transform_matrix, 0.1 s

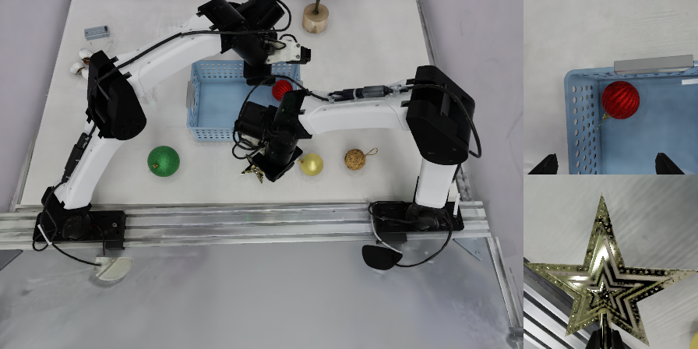R 107 -53 67, -10 15 -98, 68 -71 -17, 8. L 354 -61 147, 26 -39 -89, -95 7 -31, 72. Camera -222 -19 876, 38 -1 -93, -3 -100 0
right matrix: 0.722 0.684 -0.099 0.107 0.691 -0.708 0.146 -0.053 0.029 -0.174 -0.984 0.067; gripper: 0.008
left matrix: -0.176 -0.949 0.260 0.354 -0.920 0.065 -0.386 -0.061 0.350 -0.307 -0.885 0.147; gripper: 0.072

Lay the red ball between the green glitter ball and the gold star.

right matrix: 0.723 0.684 -0.102 0.107 0.691 -0.709 0.145 -0.052 0.027 -0.175 -0.984 0.050; gripper: 0.000
left matrix: -0.172 -0.949 0.263 0.355 -0.921 0.061 -0.384 -0.069 0.349 -0.308 -0.885 0.127; gripper: 0.071
